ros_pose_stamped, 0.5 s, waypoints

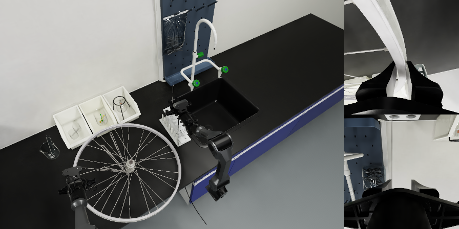R 499 -360 226, 99 -10 1, 10 99 0, 41. L 377 304 133, 61 7 -79, 13 97 19, 14. Camera -236 142 1235, 51 -34 -79, -56 -83 0
right_pose: {position: {x: 0.4993, y: -0.3597, z: 0.2263}, orientation: {x: 0.036, y: 0.704, z: -0.037, w: 0.708}}
right_gripper: {position: 0.0411}
left_pose: {position: {x: 0.3772, y: 0.3040, z: 0.1328}, orientation: {x: 0.091, y: 0.942, z: 0.069, w: 0.316}}
left_gripper: {position: 0.0144}

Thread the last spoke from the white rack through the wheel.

right_pose: {position: {x: 0.5358, y: -0.3777, z: 0.2199}, orientation: {x: 0.047, y: 0.706, z: -0.045, w: 0.706}}
right_gripper: {position: 0.0423}
left_pose: {position: {x: 0.3773, y: 0.3038, z: 0.1331}, orientation: {x: 0.092, y: 0.942, z: 0.068, w: 0.316}}
left_gripper: {position: 0.0091}
